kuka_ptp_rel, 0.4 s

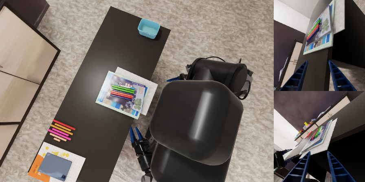R joints 39 -25 3 -56 17 -89 -29, 71 -266 40, 89 46 -2, 33 -67 -66, 40. L joints 16 55 -63 -110 -132 31 6, 171 80 41, 66 -69 -28, -54 -18 -83, 50. Camera 179 14 984, 7 -16 -98, -93 -37 0

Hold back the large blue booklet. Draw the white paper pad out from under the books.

R: PTP_REL {A1 -3.46, A2 4.23, A3 11.63, A4 5.80, A5 -16.20, A6 0.03, A7 11.08}
R: GRIP(40.5)
L: PTP_REL {A1 -17.93, A2 -6.55, A3 -12.04, A4 26.81, A5 -21.41, A6 21.48, A7 -7.78}
L: GRIP(42.2)
